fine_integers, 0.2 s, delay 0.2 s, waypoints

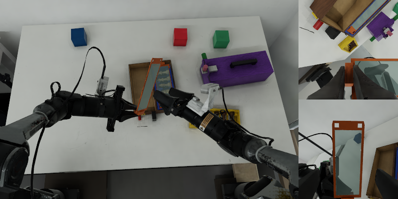R 280 -55 190, 67 72 -16, 39 -53 -75, 83. L 255 35 119, 6 -86 -50, 72 -31 62, 12. Camera 0 -1 853, 37 -1 -93, -3 -100 0
27955,-5516,18991,-18585,361,-10490,8280,25512,3534,11856,19402,8718,-4180,1158

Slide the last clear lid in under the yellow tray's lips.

27920,-5512,19017,-18574,293,-10474,8346,25102,3347,12290,19220,8544,-4524,0
